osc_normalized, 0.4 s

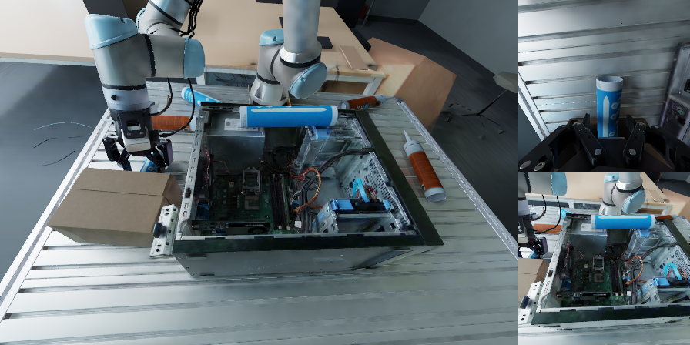R 422 -351 42, 36 -3 -93, 9 100 0, 76. Camera 737 -123 486, -60 11 -80, 5 99 10

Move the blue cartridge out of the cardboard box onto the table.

[0.000, 0.000, -0.041, 0.000, 0.000, 0.000, -0.27]
